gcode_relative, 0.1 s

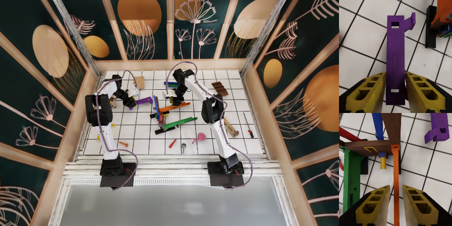R 393 -9 93, -19 44 -88, 95 30 -6, 22. L 426 248 59, 9 -48 -87, -92 -37 11, 33. Camera -182 3 951, 51 1 -86, -1 -100 -1

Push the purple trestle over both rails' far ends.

T1 G91 G1 X-6.3 Y-9.8 Z28.0 A1.8 B3.1 C-6.1 S22.0
T2 G91 G1 X0.2 Y4.9 Z24.6 A-0.1 B-0.6 C-0.2 S0.0
